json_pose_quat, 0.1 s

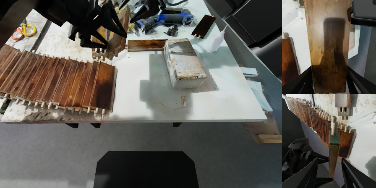R 594 65 189, -25 77 -59, -1 -61 -79, 44. L 505 96 170, 15 -61 -78, -4 -79 61, 59. Base. Camera 219 27 382, 50 0 -87, 0 -100 0
{"right": {"position": [0.594, 0.065, 0.189], "rotation": [0.437, -0.891, -0.049, 0.114], "gripper": 0.044}, "left": {"position": [0.505, 0.096, 0.170], "rotation": [0.324, 0.943, 0.006, 0.076], "gripper": 0.059}, "base": [0.000, 0.000, 0.000]}

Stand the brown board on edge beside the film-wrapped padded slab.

{"right": {"position": [0.595, 0.069, 0.185], "rotation": [0.438, -0.891, -0.049, 0.113]}, "left": {"rotation": [0.323, 0.943, 0.006, 0.076], "gripper": 0.019}}
